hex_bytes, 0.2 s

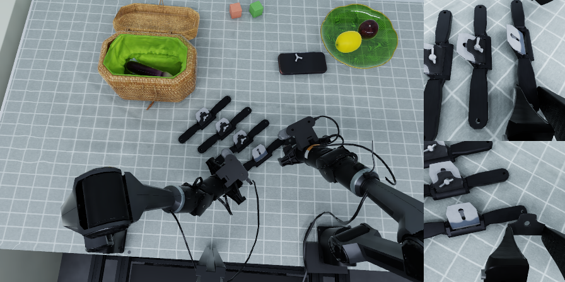R 235 830 249, -14 88 46, 90 -8 43, 42. L 78 862 174, 54 73 42, 61 0 -79, 24. Camera 878, 0 95 30, 100 0 0

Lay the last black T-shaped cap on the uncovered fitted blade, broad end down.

8166C37F68B28E57799C9800800800800800800FD8
